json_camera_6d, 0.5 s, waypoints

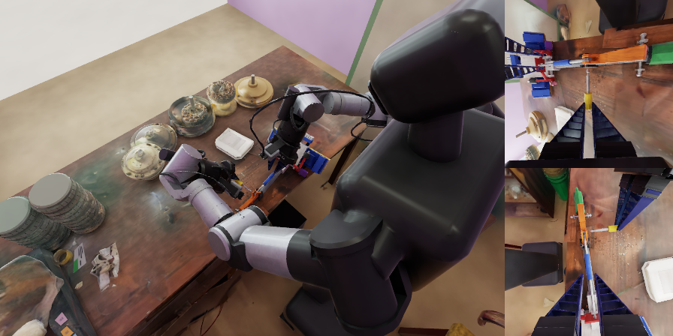R 72 9 947, -34 75 56, -70 -60 38, 24. L -58 49 959, 55 20 81, -51 85 13, 14. Camera 910, 0 -53 -85
{"right": {"position": [0.072, 0.009, 0.947], "rotation": [-0.628, 0.266, -0.731, -0.702, -0.600, 0.385], "gripper": 0.024}, "left": {"position": [-0.058, 0.049, 0.959], "rotation": [0.661, 0.491, -0.567, -0.514, 0.847, 0.135], "gripper": 0.014}}

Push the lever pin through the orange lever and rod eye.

{"right": {"position": [0.064, 0.015, 0.949], "rotation": [-0.554, 0.318, -0.769, -0.779, -0.524, 0.344], "gripper": 0.024}, "left": {"position": [-0.056, 0.050, 0.959], "rotation": [0.657, 0.493, -0.571, -0.515, 0.846, 0.137], "gripper": 0.000}}
